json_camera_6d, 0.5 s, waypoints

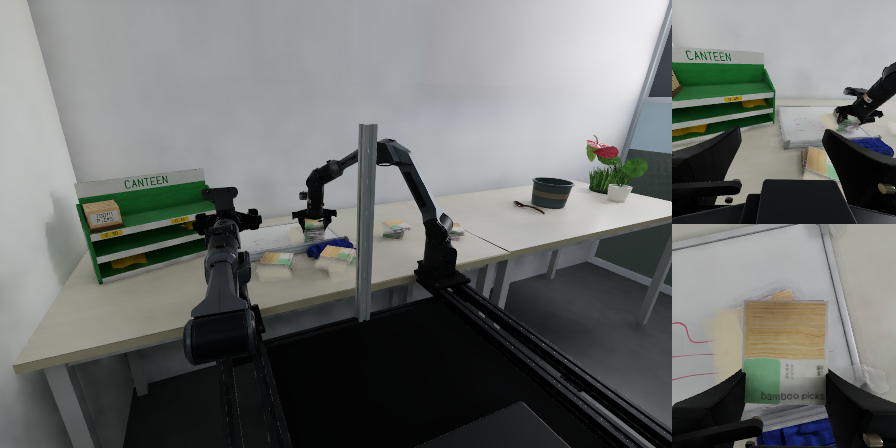R -85 17 1260, -8 76 65, 98 -6 18, 70. L -289 -16 890, -29 -17 94, 96 -11 27, 100. Camera 519, 1 -93 -36
{"right": {"position": [-0.085, 0.017, 1.260], "rotation": [-0.176, -0.653, 0.737, 0.981, -0.057, 0.184], "gripper": 0.070}, "left": {"position": [-0.289, -0.016, 0.890], "rotation": [-0.058, -0.980, -0.190, 0.957, -0.109, 0.270], "gripper": 0.100}}

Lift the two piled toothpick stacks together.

{"right": {"position": [-0.077, -0.035, 1.231], "rotation": [-0.246, -0.646, 0.723, 0.965, -0.090, 0.248], "gripper": 0.059}, "left": {"position": [-0.280, -0.024, 0.896], "rotation": [0.003, -0.999, -0.052, 0.974, -0.009, 0.228], "gripper": 0.100}}
